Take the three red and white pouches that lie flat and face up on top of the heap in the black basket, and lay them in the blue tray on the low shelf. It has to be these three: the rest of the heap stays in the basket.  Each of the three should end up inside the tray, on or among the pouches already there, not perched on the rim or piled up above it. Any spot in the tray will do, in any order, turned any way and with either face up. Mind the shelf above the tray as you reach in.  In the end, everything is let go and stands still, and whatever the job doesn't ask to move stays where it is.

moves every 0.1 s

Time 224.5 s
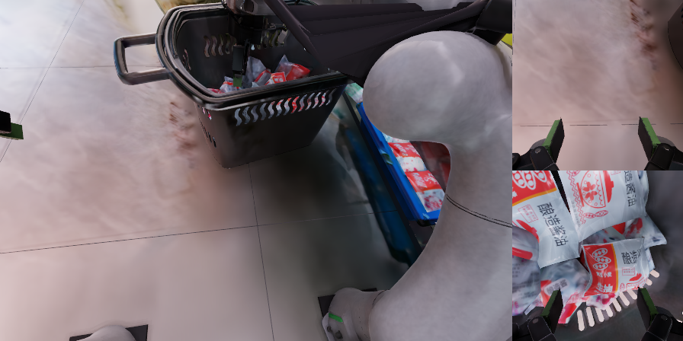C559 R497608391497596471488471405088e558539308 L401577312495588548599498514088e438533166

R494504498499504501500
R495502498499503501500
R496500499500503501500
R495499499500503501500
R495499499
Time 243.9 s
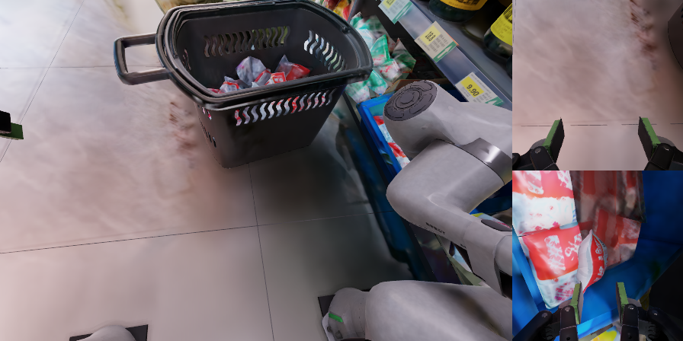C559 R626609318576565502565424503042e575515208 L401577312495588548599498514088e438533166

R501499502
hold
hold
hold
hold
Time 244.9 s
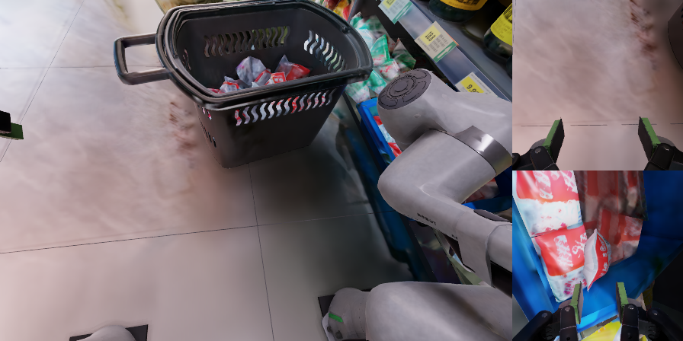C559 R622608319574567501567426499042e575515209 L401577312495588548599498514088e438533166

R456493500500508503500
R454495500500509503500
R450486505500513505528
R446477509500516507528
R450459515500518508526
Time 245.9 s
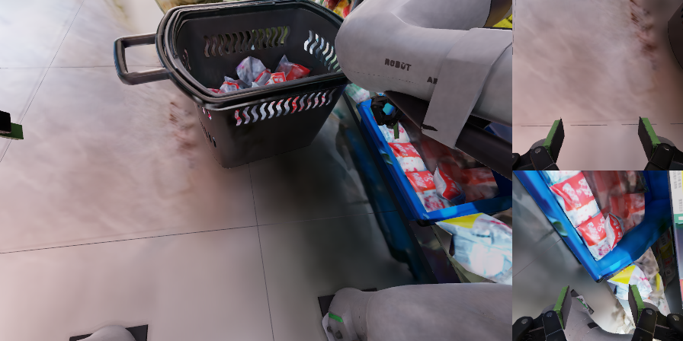C559 R590580329558579482573439468070e574509227 L401577312495588548599498514088e438533166

R462449536500520507500
R459456540499520507500
R459466540499519506500
R460474539498518506500
R464480534498516505500
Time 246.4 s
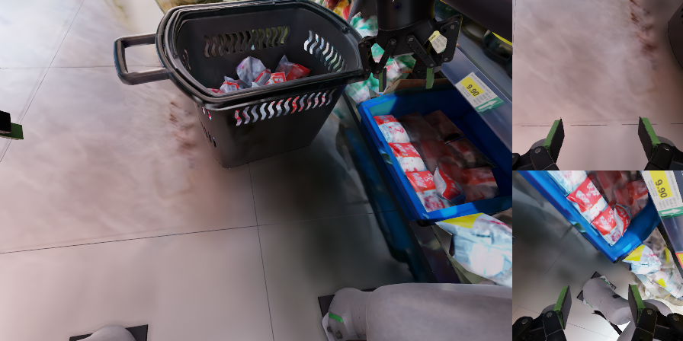C559 R577566344547584472567445450070e572507249 L401577312495588548599498514088e438533166

R465484533499515505500
R465487533499515505500
R466488532500515504500
R466492533500515504500
R464496534500515504500
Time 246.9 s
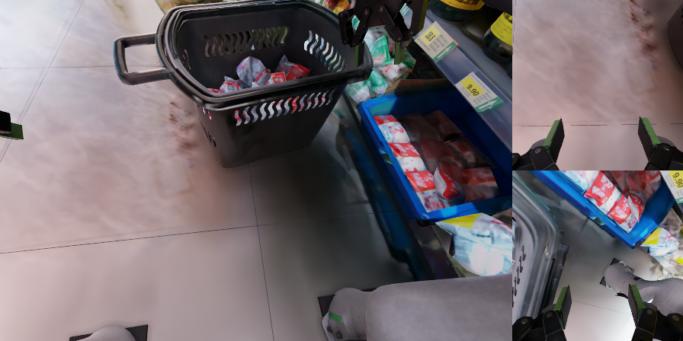C559 R566564357537586466559449437070e572510269 L401577312495588548599498514088e438533166

R465499532500514504500
R464503532499514503500
R463506532499514503500
R464508530499513502500
R464512529500513502500
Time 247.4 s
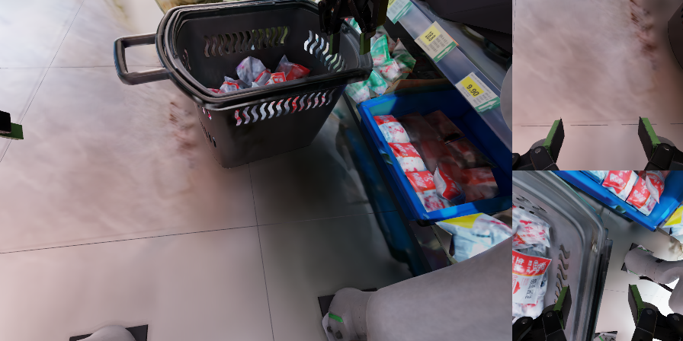C559 R556568370528588461548452427070e571518287 L401577312495588548599498514088e438533166

R464514528500513502500
R465514526500513503500
R466518523500513502500
R467521522501513502500
R469522519501512502500
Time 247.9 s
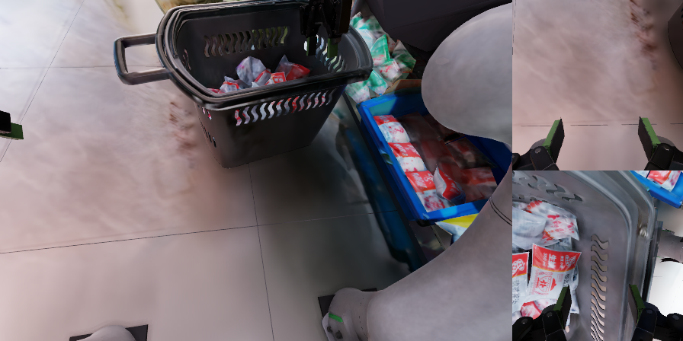C559 R545578381520589458536454419070e568528300 L401577312495588548599498514088e438533166

R470525517502513502500
R470529516502513502500
R472529513503513501500
R474532509503512501500
R475533505503512501500
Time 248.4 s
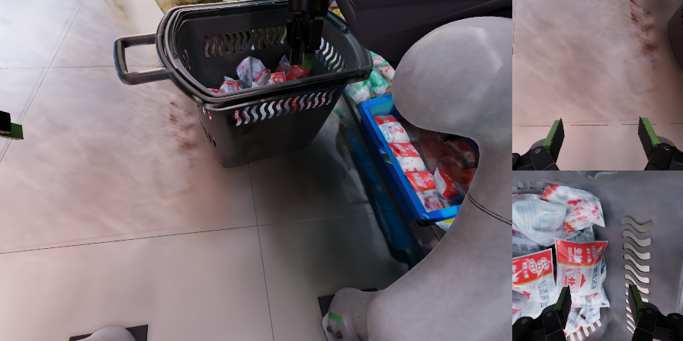C559 R536591388511590459523457412070e567534306 L401577312495588548599498514088e438533166

R478532501503511501500
R485523496502508500500
R489519493501506500500
R492515492501504500500
R493513492501503500500
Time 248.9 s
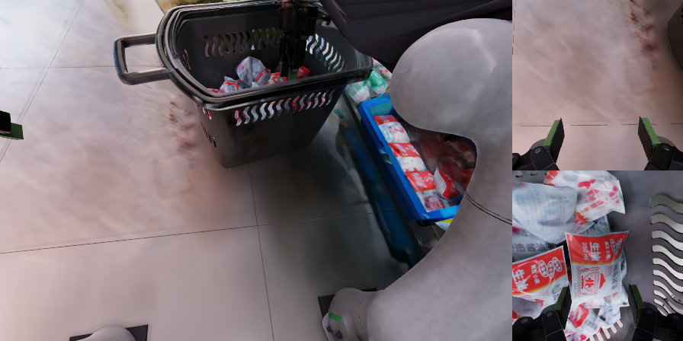C559 R531603390506591460514460410070e567535307 L401577312495588548599498514088e438533166

R495511491
R496508490501502500500
R496505490
R497503490501502500500
R497501489
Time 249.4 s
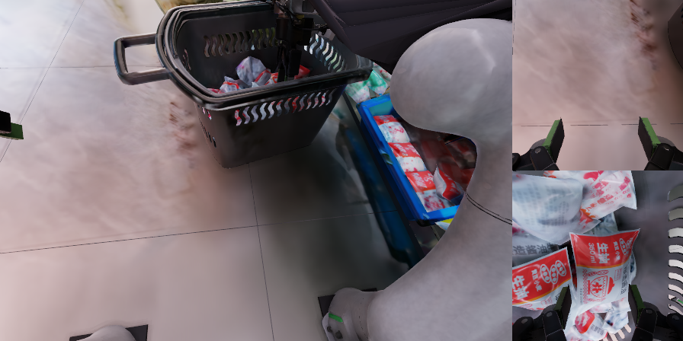C559 R530609390505592461512460409070e567535307 L401577312495588548599498514088e438533166

R497501489501502500500
R498499489
R499497489
R500494489
R500492489
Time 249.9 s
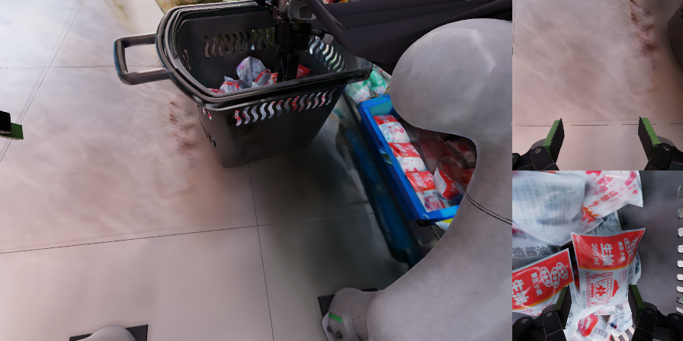C559 R530611390505592461511460409070e567534306 L401577312495588548599498514088e438533166

R499490489
R499490489
R500491490
R501494491
R501498494
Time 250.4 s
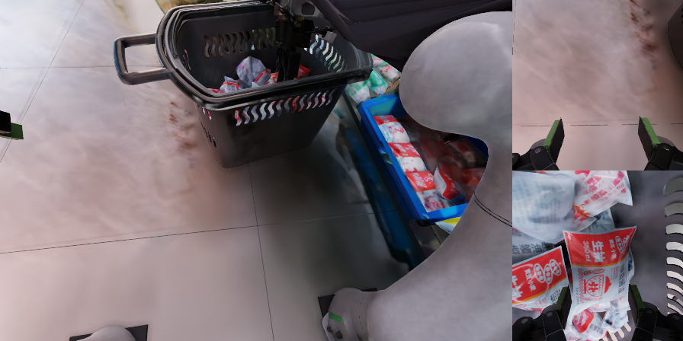C559 R530608388504592461511461408070e567532304 L401577312495588548599498514088e438533166

R500502497
R499503500
R498503502
R498502503
R498501503
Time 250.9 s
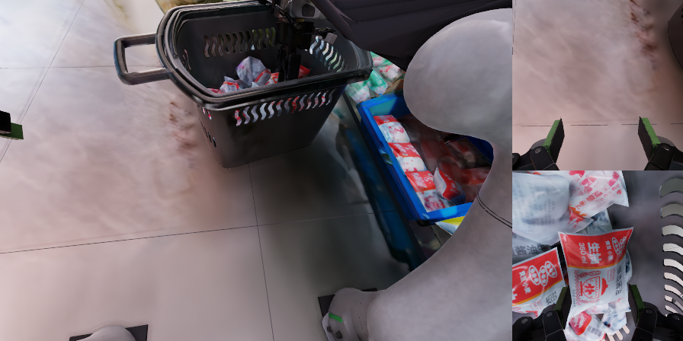C559 R530609387505592461511461409070e567531303 L401577312495588548599498514088e438533166

R498500503
R499500503
R499500503
R499500503
R499500503
R499501503
R499501502
R499502501
hold
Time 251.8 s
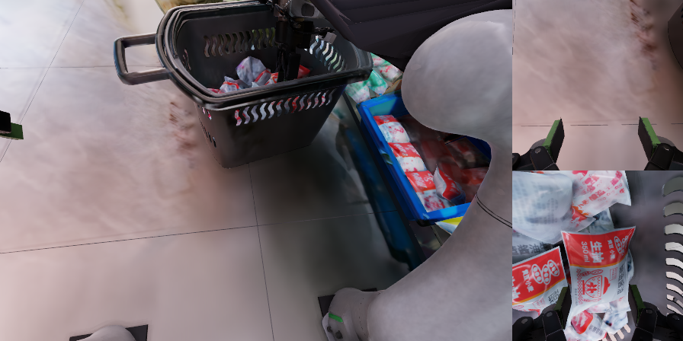C559 R529609388504592462511461408070e567531303 L401577312495588548599498514088e438533166

hold
hold
hold
R501498499
R501498499
hold
